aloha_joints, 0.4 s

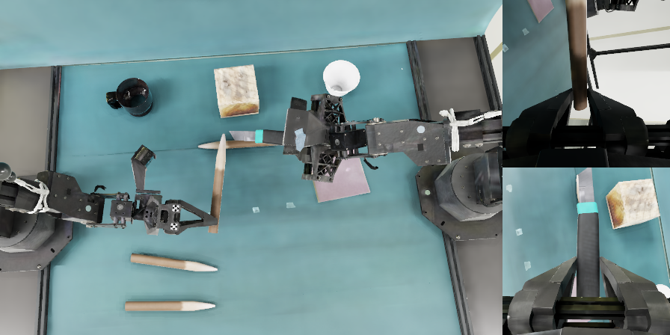R joints -7 -12 38 -26 33 17, 98 -104 167, 31 50 -81, 95 -18 26, 26. L joints -6 -4 61 0 -43 -78, -43 66 160, -10 -97 -23, -22 -21 95, 16. Camera -184 -9 965, 28 -1 -96, -7 -100 -1
[-0.107, -0.064, 1.057, -0.008, -0.758, -1.369, 0.24, -0.123, -0.216, 0.663, -0.452, 0.583, 0.299, 0.40]

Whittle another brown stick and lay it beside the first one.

[-0.029, -0.168, 0.965, 0.010, -0.312, -1.146, 0.01, -0.234, -0.343, 0.805, -0.191, 0.528, -0.069, 0.00]
